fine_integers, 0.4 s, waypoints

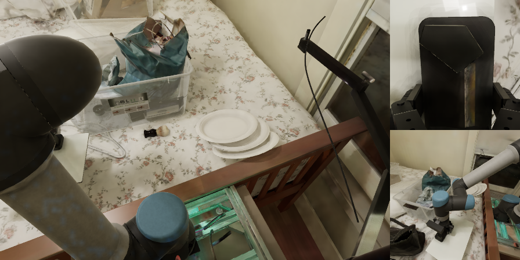R 444 318 162, -4 1 -100, 97 -22 -5, 57. Camera -200 -1 881, 55 -22 -80, -37 -93 0
44397,31753,16165,-24306,-19340,445,5748

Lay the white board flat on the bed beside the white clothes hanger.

41905,40876,5587,-24192,-19517,460,1800
